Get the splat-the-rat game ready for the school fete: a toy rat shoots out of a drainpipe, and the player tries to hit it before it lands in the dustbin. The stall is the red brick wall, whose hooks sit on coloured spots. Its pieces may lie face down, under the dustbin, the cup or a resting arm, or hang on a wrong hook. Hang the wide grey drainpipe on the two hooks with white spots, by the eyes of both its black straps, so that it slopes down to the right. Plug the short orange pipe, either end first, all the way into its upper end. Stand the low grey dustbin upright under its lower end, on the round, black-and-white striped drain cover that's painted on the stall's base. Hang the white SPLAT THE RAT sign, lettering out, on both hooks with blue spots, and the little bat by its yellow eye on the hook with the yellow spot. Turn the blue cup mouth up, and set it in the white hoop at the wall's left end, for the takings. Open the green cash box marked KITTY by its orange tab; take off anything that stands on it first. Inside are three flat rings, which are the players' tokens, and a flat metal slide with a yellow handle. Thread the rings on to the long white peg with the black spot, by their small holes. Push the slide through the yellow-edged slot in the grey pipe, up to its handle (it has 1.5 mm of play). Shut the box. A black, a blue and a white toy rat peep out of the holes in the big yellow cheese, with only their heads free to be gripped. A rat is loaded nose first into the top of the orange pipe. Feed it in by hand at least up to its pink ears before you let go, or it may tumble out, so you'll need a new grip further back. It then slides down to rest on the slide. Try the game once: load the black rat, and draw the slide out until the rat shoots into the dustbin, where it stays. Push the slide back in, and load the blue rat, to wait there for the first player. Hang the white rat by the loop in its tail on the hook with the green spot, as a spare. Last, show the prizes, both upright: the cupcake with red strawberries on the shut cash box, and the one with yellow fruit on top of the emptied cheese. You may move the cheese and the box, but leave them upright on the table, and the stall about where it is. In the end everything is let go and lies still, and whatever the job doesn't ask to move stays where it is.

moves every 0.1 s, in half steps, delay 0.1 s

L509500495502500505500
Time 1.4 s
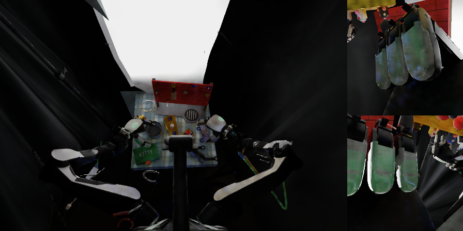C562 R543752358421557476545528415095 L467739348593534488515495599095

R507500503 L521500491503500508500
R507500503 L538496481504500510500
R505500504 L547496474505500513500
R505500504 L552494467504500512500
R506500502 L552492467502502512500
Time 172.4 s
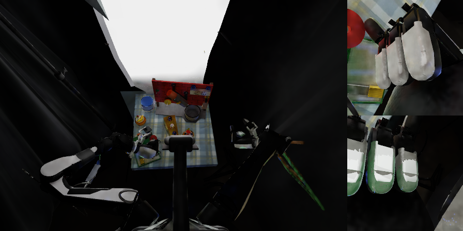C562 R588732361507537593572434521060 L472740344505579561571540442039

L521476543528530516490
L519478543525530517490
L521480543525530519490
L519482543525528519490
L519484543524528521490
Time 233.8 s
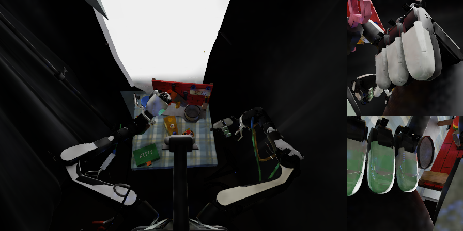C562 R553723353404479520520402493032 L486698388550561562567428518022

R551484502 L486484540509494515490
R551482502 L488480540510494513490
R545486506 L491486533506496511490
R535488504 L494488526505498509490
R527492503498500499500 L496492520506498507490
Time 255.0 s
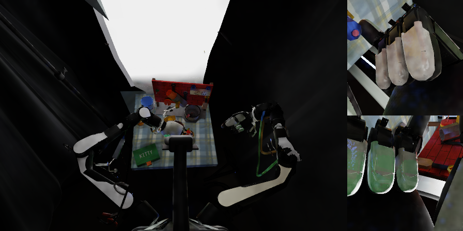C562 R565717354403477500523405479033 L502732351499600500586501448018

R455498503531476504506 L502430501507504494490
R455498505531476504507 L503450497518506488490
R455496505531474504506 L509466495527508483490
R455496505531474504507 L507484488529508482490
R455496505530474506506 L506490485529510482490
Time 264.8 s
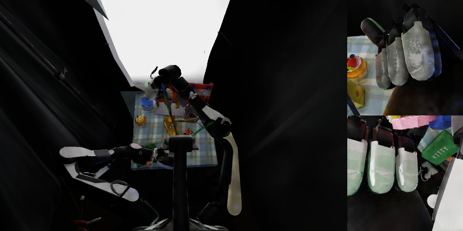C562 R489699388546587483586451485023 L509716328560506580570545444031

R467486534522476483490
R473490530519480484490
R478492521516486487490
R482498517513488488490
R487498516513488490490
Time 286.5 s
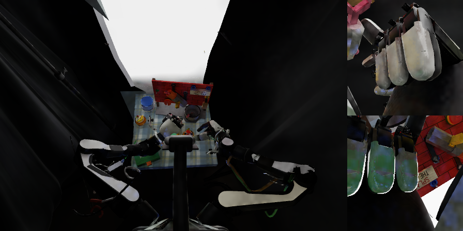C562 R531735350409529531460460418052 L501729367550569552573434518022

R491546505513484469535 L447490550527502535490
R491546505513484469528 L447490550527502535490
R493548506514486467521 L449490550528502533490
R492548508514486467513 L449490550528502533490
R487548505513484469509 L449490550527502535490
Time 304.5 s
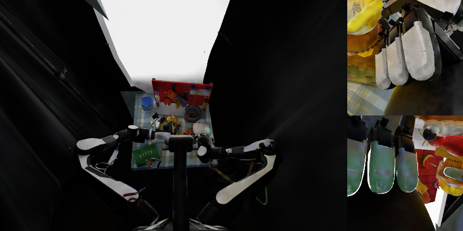C562 R524759355427564524469500405090 L497740368538563568587500452082

R486512503
R486512503
R490510502
R495506502499500502460
R497502501499500502460
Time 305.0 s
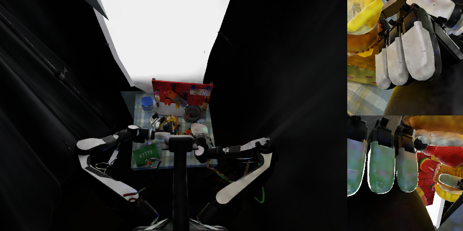C562 R521761356427564523469500405086 L497740368538563568587500452082

R500500500500500500460
R500500500500500500460
R500500500500500500460
R500500500500500500460
R500500500500500500460
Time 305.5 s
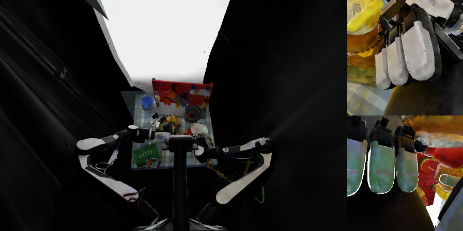C562 R521761356427564524469500405063 L497740368538563568587500452082

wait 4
R500488500 L495492491
R500474500 L490484483
R500452500 L478470469
R499434502 L468462461502498501500
R496424500503496503490 L447466465506490500500
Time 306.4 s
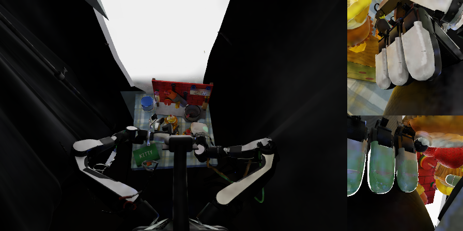C562 R521757355427565523469499405063 L495736365538563568587500451082

R490422498505492504490 L429478473509484499500
R489430495503492503490 L425488482507484503500
R476442490503492503490 L424494490506484502500
R462452482503488503490 L422494494507482503500
R451454478503484503490 L417500496507482503500
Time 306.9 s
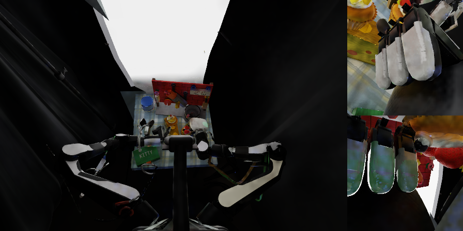C562 R517741354425564519476501403063 L480731360530557577592503461082

R466468484501490503490 L443500496503488503500
R456480482501488503490 L444500499503488503500
R445488477501486503490 L435498501507486503500
R430488471501482503490 L421502498507482503500
R447492476499486502490 L444502499505488504500
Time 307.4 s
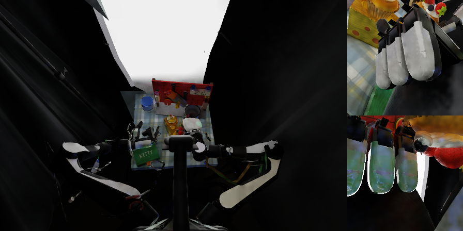C562 R508736350423563512486502401063 L465731359520552583596507472082

R447498476499488502490 L444500501505488504500
R442502474500486500490 L433498500507486503500
R430502471500484500490 L418502501507482505500
R445500477499488502490 L444502501505488504500
R445504477500488500490 L446498499507488505500
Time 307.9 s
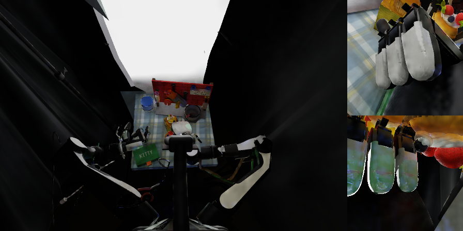C562 R495736343422563503497501400063 L450731359508548587598511484082

R441508476500486500490 L435496499509484504500
R430510471500484500490 L421502498508480506500
R447508476500488500490 L446502499506488502500
R445510475498488499490 L462502497504492502500
R438514472498486499490 L462500497504492502500
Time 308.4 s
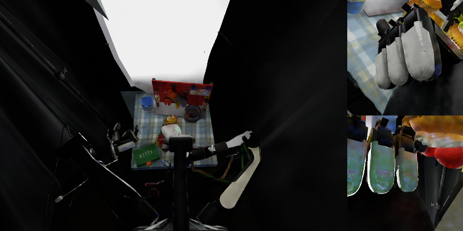C562 R483737338422563496506501400063 L436730359497542591599515496082

R429516468500484500490 L458502498503490503500
R428518466500482500490 L475502498503494503500
R437520470498484499490 L492502499
R445518475498488499490
R456514480500490500490
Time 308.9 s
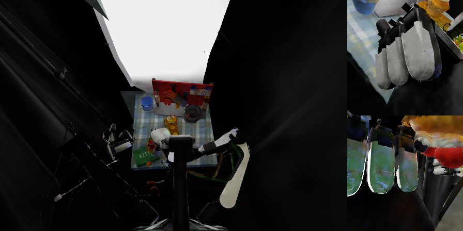C562 R469741333424564488516500401063 L430730358492539592599517502082

R464510483500492500490
R473510487500492500490
R479510489500494500490
R484510491500494500490
R485510494
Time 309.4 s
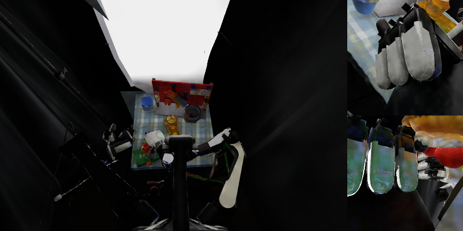C562 R463743330425564483522500402063 L430730358492539592599517502082

R485508494500496500490
R485508494500496500490
R487506495
R493504497
hold
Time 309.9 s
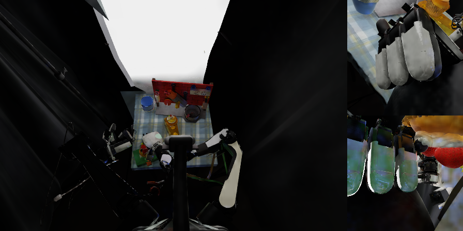C562 R460745329425564481524500403063 L430730358492539592599517502082

hold
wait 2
R500510500500498500490
R502518501497498501490
R504524500497498503490
R504522502
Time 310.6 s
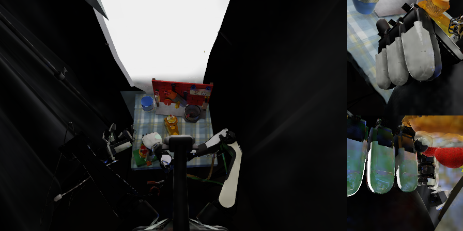C562 R460747328425563479526500404063 L430730358492539592599517502082

R505518504499500502490
R503516503
R502516501
R502516501
R500512500
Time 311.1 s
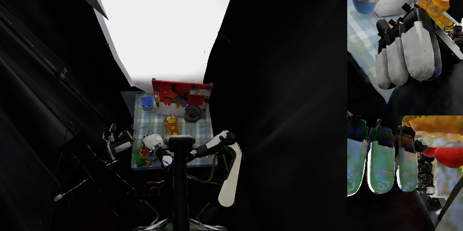C562 R460751328424562479527499404063 L430730358492539592599517502082

R501508498
R501506498
R503504499
R503504499
R503504499
R503504499
hold
R501502498498500499535
R501502498498500499535
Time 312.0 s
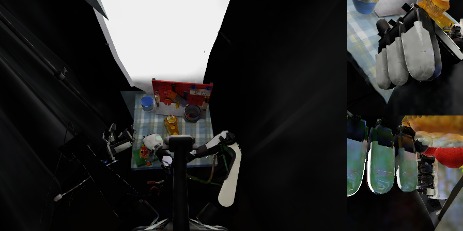C562 R460752329424562479526500404063 L430730358492539592599517502082

R501502498498498499529
R499498502502498501516
R498496504502500501510
R499496502500500500507
R499498502500500500506
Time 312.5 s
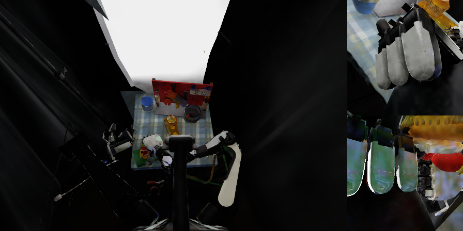C562 R460753328424562478527498404087 L430730358492539592599517502082

R499498502500500500505
hold
hold
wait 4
R510492502
R519484506
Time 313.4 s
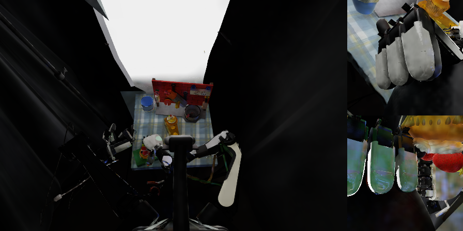C562 R460753328425562478527498404089 L430730358492539592599517502082

R536472513
R550462516
R572452519500504496500
R590448524497506492500
R590454522496508490500
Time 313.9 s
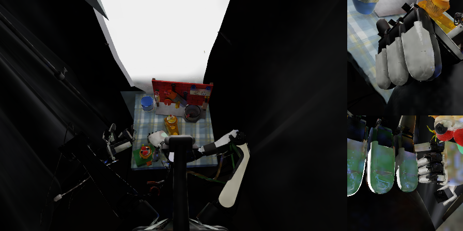C562 R470745330426563477527497404089 L430730358492539592599517502082

R586462522496510490500
R580468516495510491500
R550480510497506497500
R552482511498506495500
R564482507496506490500
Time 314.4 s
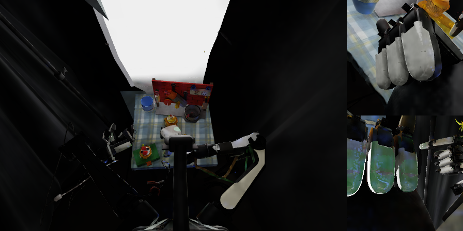C562 R487738334430568479522492403089 L430730358492539592599517502082

R577476508496508490500
R552482511498508495500
R553484509497508497500
R562484506495506491500
R577480508495510491500
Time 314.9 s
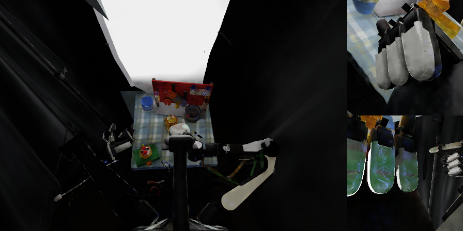C562 R501734334436574478518486403089 L430730358492539592599517502082

R553486509497510497500
R553486507498508495500
R563486504497506492500
R575482507495510491500
R553488507497510497500
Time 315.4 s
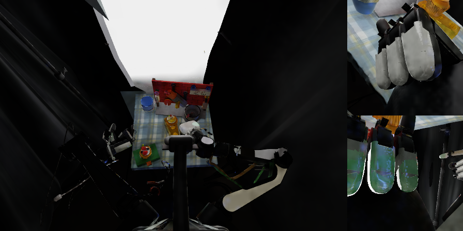C562 R514731336440577479513483402089 L430730358492539592599517502082

R552488506497510497500
R564486503497508492500
R576482505497508492500
R552488504497508497500
R552490504496510498500
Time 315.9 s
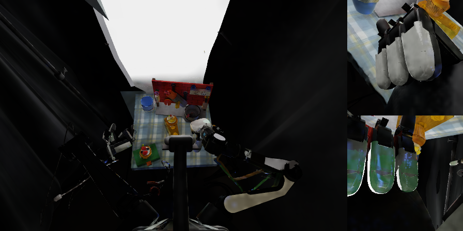C562 R528728337445581480507480402089 L430730358492539592599517502082

R566488503496508494500
R578486506496510494500
R554490505497510497500
R552492504496510498500
R564490503498508495500
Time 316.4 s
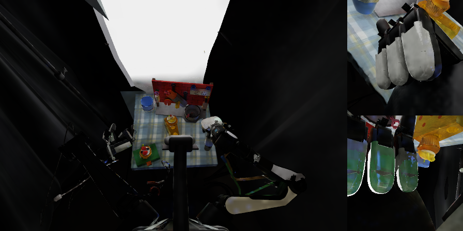C562 R542725338449583479502477403089 L430730358492539592599517502082

R576488503496510494500
R553492502497510497500
R547494502496508498500
R551494502497506497500
R551492502498506499500
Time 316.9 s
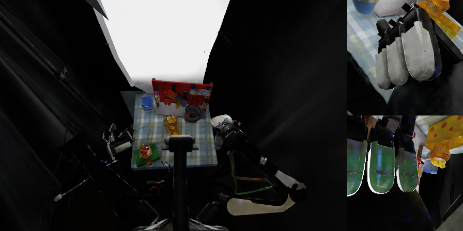C562 R555723339452586480498476403089 L430730358492539592599517502082

R549494501498508499500
R535496499498506499500
R529498499
R522498498498502499500
R520498499
